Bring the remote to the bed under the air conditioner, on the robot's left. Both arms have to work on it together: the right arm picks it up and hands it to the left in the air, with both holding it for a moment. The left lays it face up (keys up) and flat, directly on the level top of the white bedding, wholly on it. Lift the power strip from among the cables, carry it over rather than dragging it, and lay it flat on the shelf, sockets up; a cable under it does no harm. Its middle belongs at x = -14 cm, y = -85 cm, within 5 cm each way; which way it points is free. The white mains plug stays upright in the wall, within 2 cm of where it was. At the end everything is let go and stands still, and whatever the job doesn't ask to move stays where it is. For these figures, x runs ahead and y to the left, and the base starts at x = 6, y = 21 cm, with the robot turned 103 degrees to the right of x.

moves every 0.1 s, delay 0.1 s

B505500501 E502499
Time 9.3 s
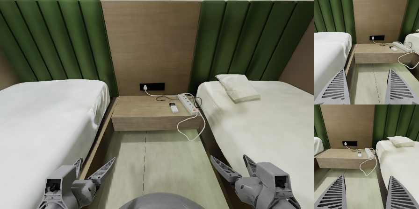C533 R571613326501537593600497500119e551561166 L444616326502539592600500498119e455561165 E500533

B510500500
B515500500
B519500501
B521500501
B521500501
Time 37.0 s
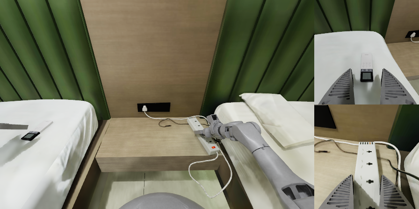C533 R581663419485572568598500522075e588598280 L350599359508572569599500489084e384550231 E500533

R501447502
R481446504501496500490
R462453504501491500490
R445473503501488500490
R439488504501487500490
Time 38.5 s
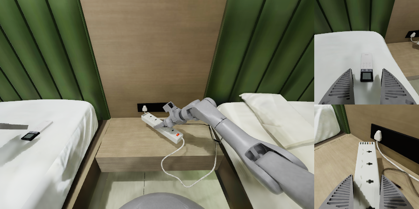C533 R503649418449572548568500573075e574589299 L349599359508572569599500489084e384550231 E500533

R484533504501497500490
R492526503
R497519502
R499517500
R499511502
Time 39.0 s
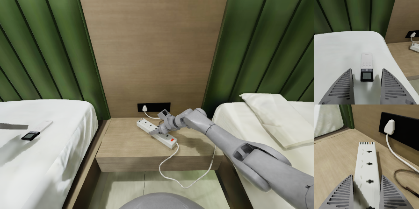C533 R499662418448571547566499575075e569589300 L350599359508572569599500489084e384550231 E500533

R499508501
R499503501
hold
hold
hold
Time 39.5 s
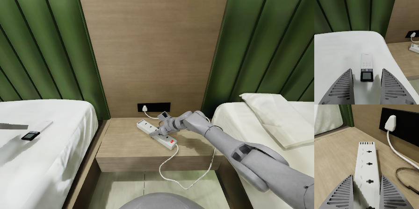C533 R499665418448571547566499575075e567589300 L350599359508572569599500489084e384550231 E500533

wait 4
R500500501500500500526
R500500501500500500526
R500499500500500500524
R501500500499500500505
hold
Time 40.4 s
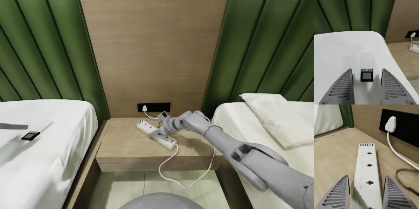C533 R498664419448571547566499575098e567589300 L350599359508572569599500489084e384550231 E500533

hold
R499501498
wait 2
R502493497
R505486495
R511474492
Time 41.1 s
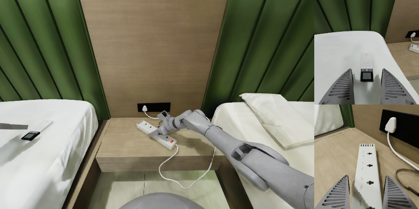C533 R498663418448571547566499575099e569589300 L350599359508572569599500489084e384550231 E500533

R516464489
R518460488
R519461487
R515470490
R511480493
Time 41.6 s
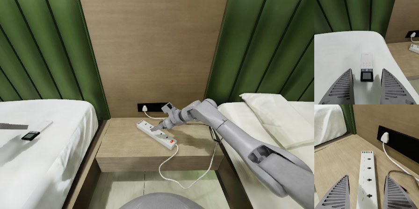C533 R505645412448571547566499575099e578590298 L350599359508572569599500489084e384550231 E500533

R506491497
R503497500
R502499500
hold
hold
hold
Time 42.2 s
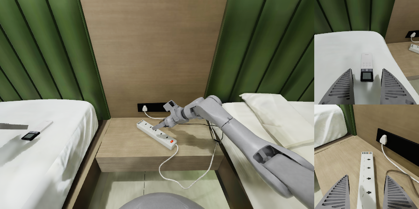C533 R507641411448571547566499575099e581589297 L350599359508572569599500489084e384550231 E500533

hold
hold
hold
hold
hold
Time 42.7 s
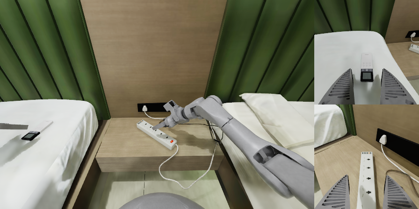C533 R507641411448571547566499575099e581589297 L350599359508572569599500489084e384550231 E500533

hold
hold
hold
hold
hold
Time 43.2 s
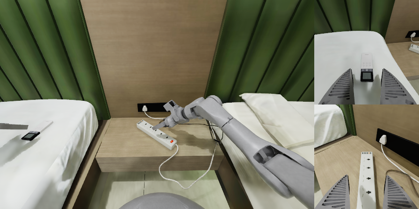C533 R507641411448571547566500575099e581589297 L350599359508572569599500489084e384550231 E500533

hold
hold
hold
hold
hold
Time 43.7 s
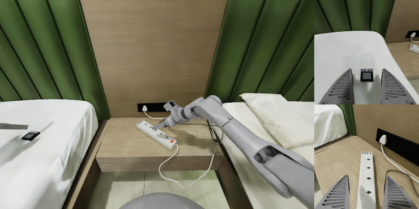C533 R507641411448571547566500575099e581589297 L350599359508572569599500489084e384550231 E500533

done
